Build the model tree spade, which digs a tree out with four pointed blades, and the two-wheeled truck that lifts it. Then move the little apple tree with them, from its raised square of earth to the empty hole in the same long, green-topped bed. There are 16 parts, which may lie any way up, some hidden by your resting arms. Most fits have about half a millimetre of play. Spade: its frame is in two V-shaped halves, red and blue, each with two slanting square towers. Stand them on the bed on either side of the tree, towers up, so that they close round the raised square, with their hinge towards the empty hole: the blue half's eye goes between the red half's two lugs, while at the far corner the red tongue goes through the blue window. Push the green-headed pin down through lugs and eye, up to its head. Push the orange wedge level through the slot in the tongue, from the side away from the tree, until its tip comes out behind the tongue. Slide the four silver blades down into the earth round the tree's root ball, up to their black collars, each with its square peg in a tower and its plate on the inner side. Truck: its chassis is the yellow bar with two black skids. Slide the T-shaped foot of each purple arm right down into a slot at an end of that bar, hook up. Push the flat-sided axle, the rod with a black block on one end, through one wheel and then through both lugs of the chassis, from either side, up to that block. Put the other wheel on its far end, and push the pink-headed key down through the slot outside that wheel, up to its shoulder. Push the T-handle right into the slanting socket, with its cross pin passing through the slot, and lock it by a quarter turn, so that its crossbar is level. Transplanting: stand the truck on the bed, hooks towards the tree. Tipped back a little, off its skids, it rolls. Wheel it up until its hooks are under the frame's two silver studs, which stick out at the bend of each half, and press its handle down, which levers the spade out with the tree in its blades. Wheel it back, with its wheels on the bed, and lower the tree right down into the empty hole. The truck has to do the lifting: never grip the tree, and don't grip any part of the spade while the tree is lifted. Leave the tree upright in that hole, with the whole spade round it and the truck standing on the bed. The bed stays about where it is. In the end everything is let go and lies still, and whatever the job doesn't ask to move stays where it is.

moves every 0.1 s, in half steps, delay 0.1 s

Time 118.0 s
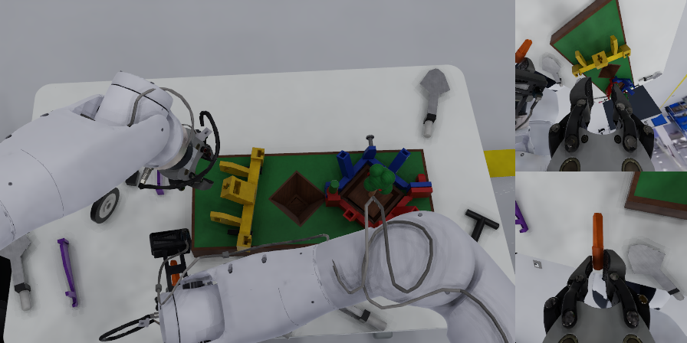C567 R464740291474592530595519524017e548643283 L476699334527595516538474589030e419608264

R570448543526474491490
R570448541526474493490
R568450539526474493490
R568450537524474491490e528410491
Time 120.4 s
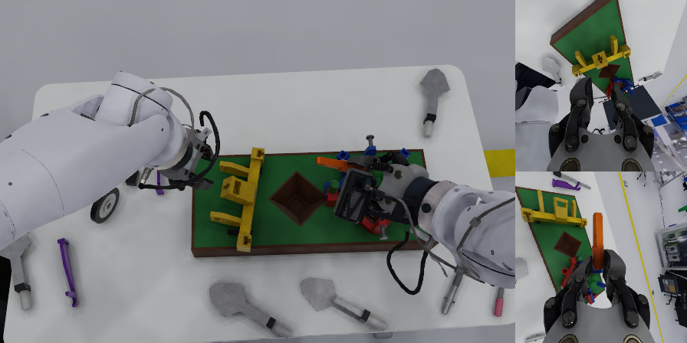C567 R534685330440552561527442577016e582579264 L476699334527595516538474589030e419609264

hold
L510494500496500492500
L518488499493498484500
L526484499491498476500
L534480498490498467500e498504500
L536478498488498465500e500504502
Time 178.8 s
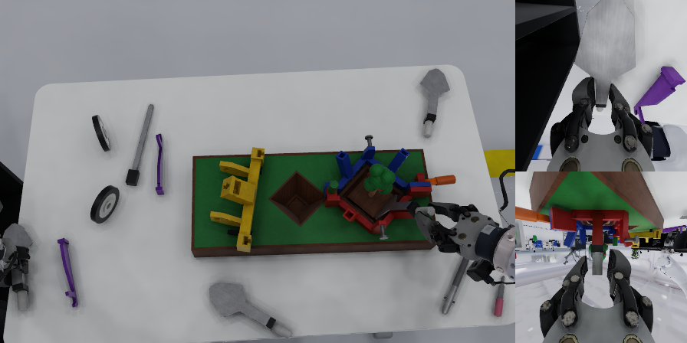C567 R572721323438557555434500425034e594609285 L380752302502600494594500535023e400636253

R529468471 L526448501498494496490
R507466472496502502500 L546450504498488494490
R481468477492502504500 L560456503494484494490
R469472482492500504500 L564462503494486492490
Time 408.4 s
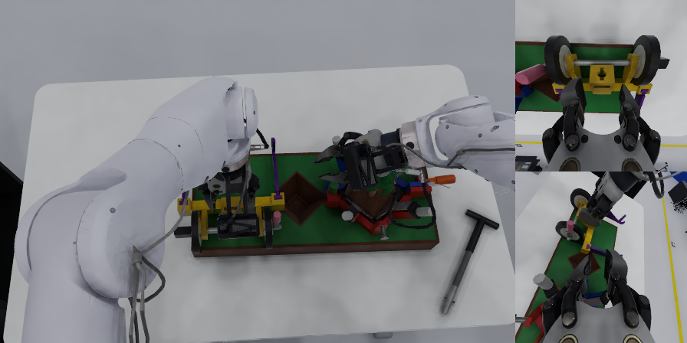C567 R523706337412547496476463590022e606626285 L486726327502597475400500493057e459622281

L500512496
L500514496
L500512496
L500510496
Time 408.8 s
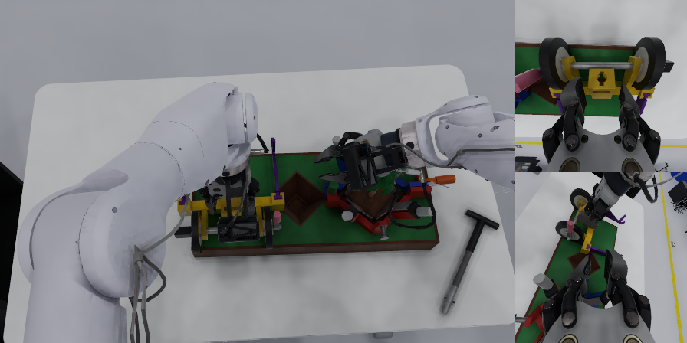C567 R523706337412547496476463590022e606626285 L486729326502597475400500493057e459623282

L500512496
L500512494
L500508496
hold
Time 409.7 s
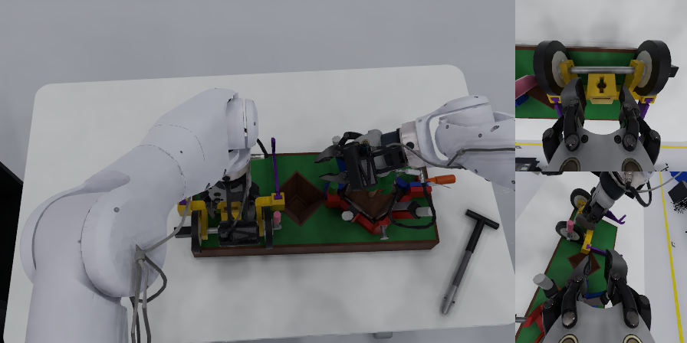C567 R523706337412547496476463590022e606626285 L486731325502597474400500493051e458624282

L502500500500500500460
L500500500500500500461
L500500500500500500461
L500500500500500500461
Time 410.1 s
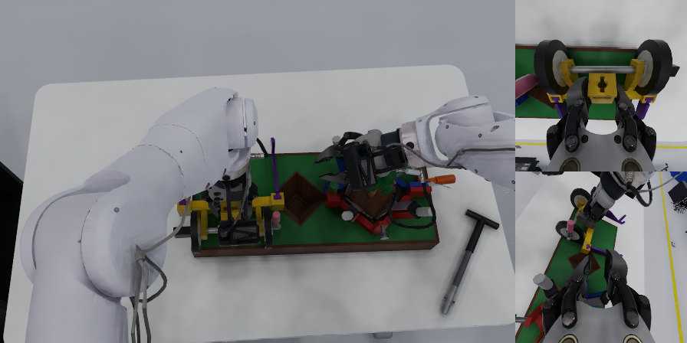C567 R523706337412547496476463590022e606626285 L486731325502597474400500493040e458624282

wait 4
L500488500500502500490
L500476500500504500490
L500464506506516500490
L499458512512524501490
L499462512512530499490
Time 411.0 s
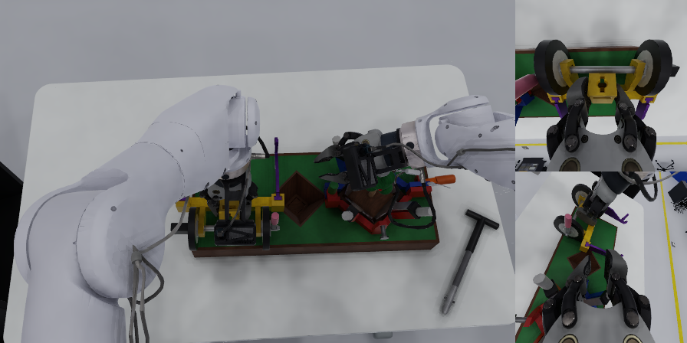C567 R523706337412547496476463590022e606626285 L486727325499597476400499501040e459620281

L501468512512534499490
L499474514512536501490
L499476514512536501490
L499478512510536500490
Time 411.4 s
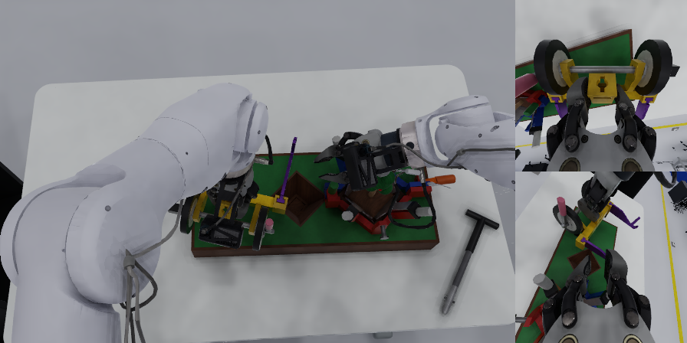C567 R523706337412547496476463590022e606626285 L486722327495599485403499526040e459614279

L497480512508536502490
L499482512508536502490
L497484512508536502490
L497486512506536502490e494490496
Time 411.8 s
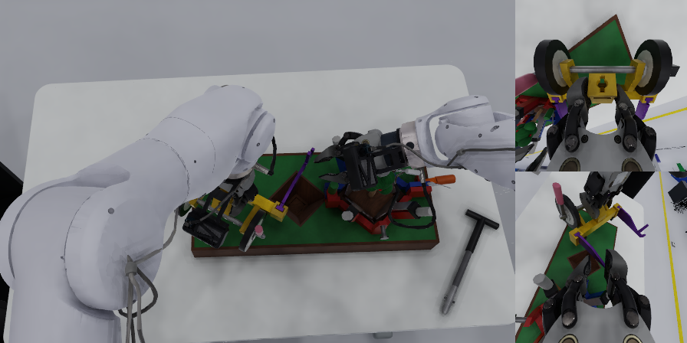C567 R523706337412547496476463590022e606626285 L485720329490599492414496551040e460610278

L497488514504538502490e494494498
L501492512502536500490
L501494512502536502490
L499494512500536502490
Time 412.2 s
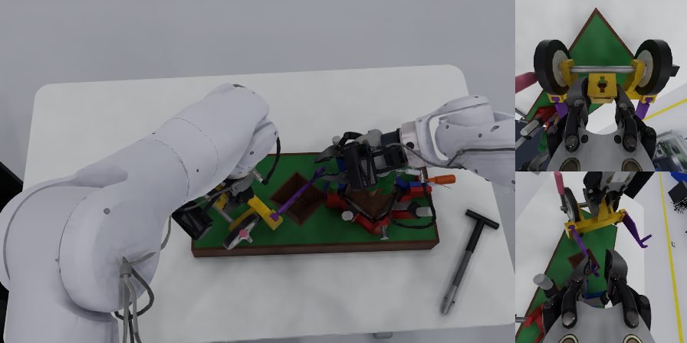C567 R523706337412547496476463590022e606626285 L484719330487599497431493572040e460609277

L497496514500536504490
L497498516500536504490
L499502514496536504490
L497506514496536506490
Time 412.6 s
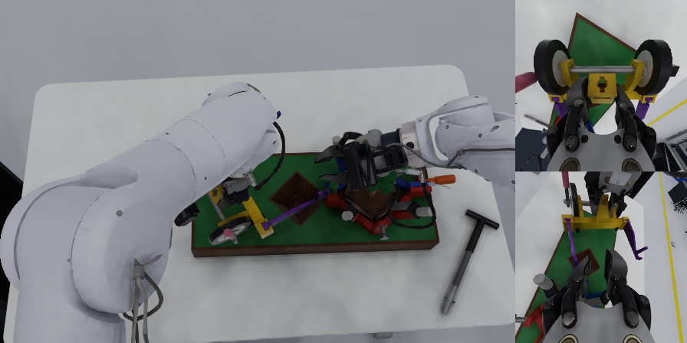C567 R523706337412547496476463590022e606626285 L484719332484599499454493589040e462609278

L497506516496534508490
L497510514494534508490
L497512516494534508490e506528508
L497520512494528508490e504532510
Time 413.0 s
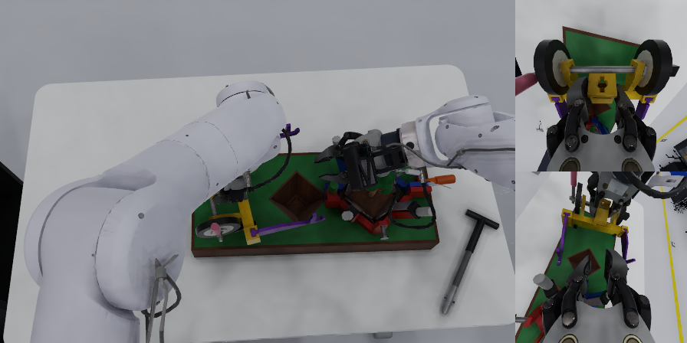C567 R523706337412547496476463590022e606626285 L483722334479598499480496598040e465613279

L502522510494520504490
L502520508496516504490
L502508508500508502490
L500506506
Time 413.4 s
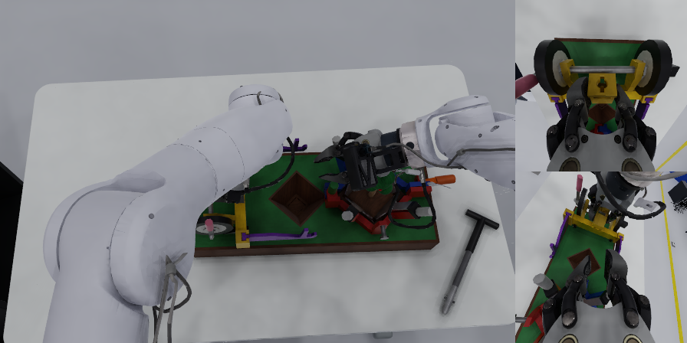C567 R523706337412547496476463590022e606626285 L483726335475597498494500600040e466619280

L500506506500502500490
L500510504
L500510504500502502490
L498510506
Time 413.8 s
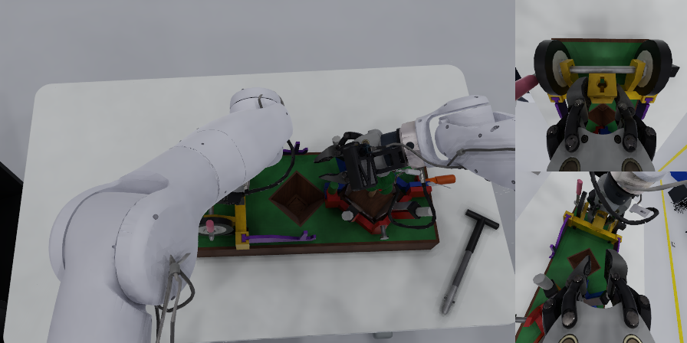C567 R523706337412547496476463590022e606626285 L483729335475597498495501600040e467621281

L498506506
L498500506
L500496504
L500494504
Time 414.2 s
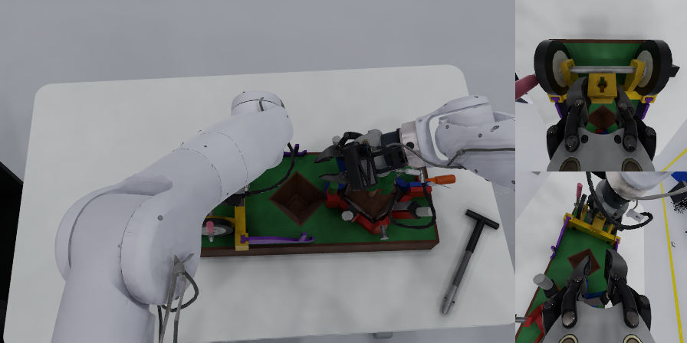C567 R523706337412547496476463590022e606626285 L483730335474597498495501600040e467623281

L500494504
L500494506
L500496504
L500496502
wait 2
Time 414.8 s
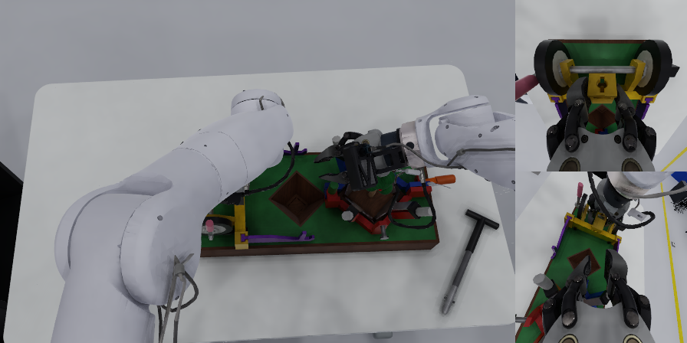C567 R523706337412547496476463590022e606626285 L483730335474597498495500600040e467623281

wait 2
L500502500
L500504502
L500506502
L500508500
L500508500
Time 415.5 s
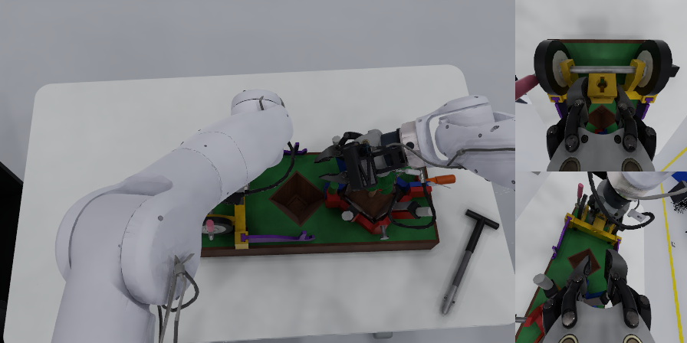C567 R523706337412547496476463590022e606626285 L483730336474597498496500600040e467623281

L500508500
L498508502
L498510500
L498510498e510500498
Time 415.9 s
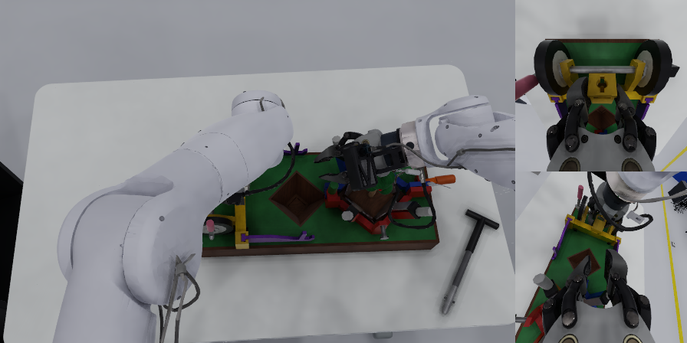C567 R523706337412547496476463590022e606626285 L483731336474597499496500600040e468624281

L500500500
hold
hold
hold
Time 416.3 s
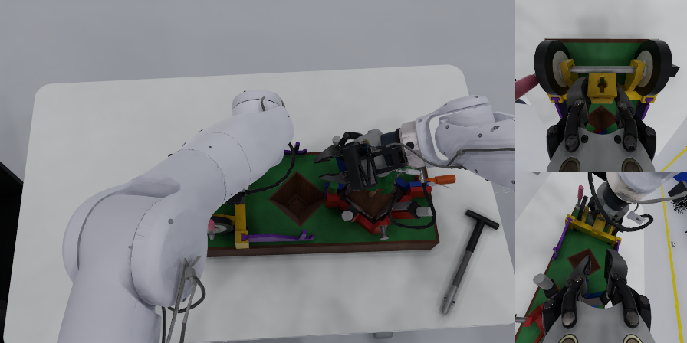C567 R523706337412547496476463590022e606626285 L483731336474597499496500600040e469624281

L500502500500500500514
L500502500500500500512
L500502500500500500510
hold
hold
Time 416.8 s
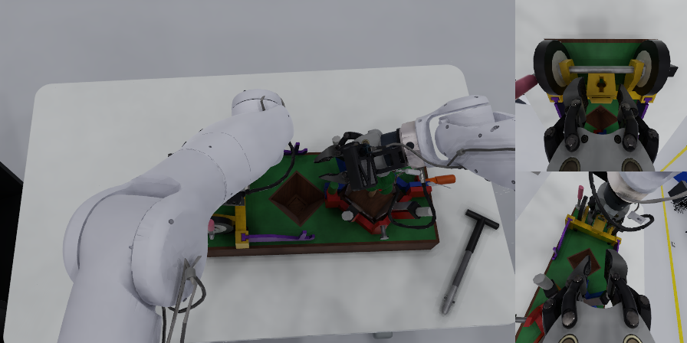C567 R523706337412547496476463590022e606626285 L483731336474597499496500600050e469624281

hold
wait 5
R518488495502496492514 L504488500
R537478490505492486514 L506474498
R555474491509490480509 L510460500
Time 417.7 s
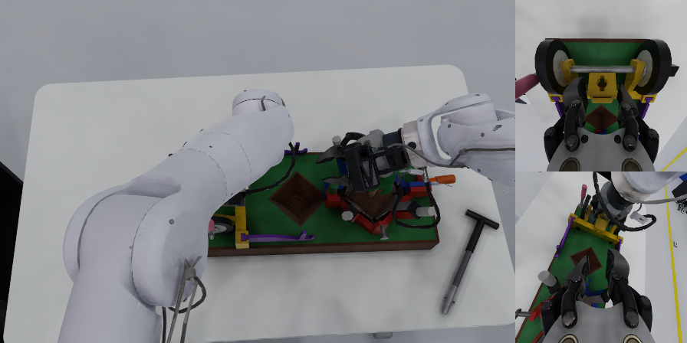C567 R526705336414550494473463589031e607623284 L483730336474597499496500600051e469623281

R567480487509490476500 L512454501
R555484489507492480500 L512462503
R557490489507490480500 L510462498500498498500
R567498483509488476500 L508456494498494496500
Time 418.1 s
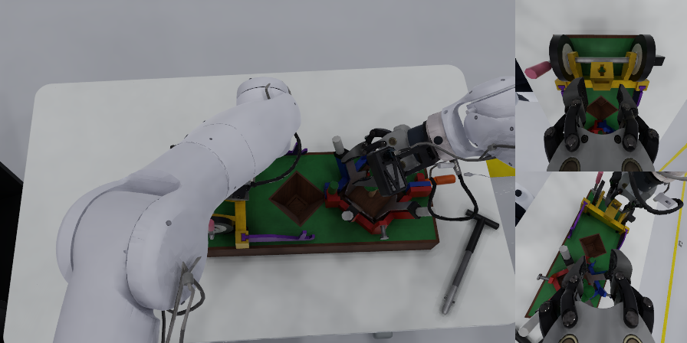C567 R537701333423563491460464584036e611615281 L485722336474597499495500600051e469618280

R559498489507492480500 L504460496500494498500e476482499
R557502487507492480500 L496466492498486496500e464484500
R565508485509488476500 L499470482494478490500
R557508487507490480500 L497472488498480492500
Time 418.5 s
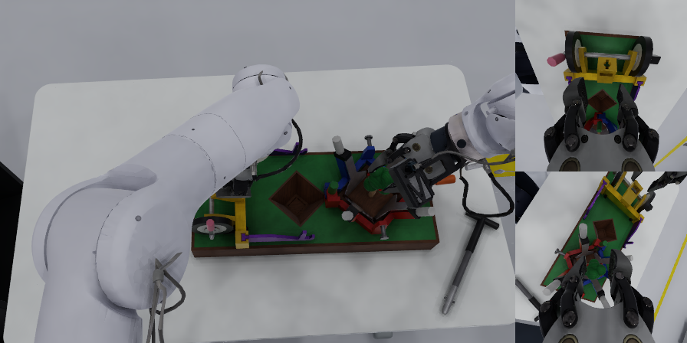C567 R550702330435575489448466578036e613609277 L486715334477597495487502599051e465614279

R555512487507492480500 L493476486498480492500
R565518483507490478500 L493480480494476492500
R559516487507490480500 L491482486494478494500
R557520487507490480500 L495484486496480492500e468492498
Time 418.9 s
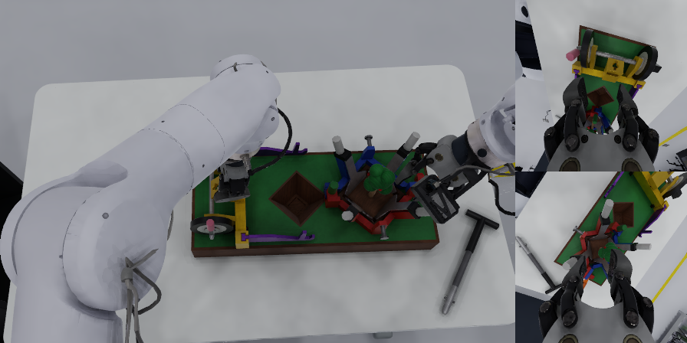C567 R562705328448585489438471572036e614605274 L484711331484598489472506596051e460610278

R561528485509488478500 L493482484494476492500e464492496
R559528485507490480500 L495482484494478492500
R555530485507492480500 L497486486494478494500
R559536485507490480500 L495486484494476494500
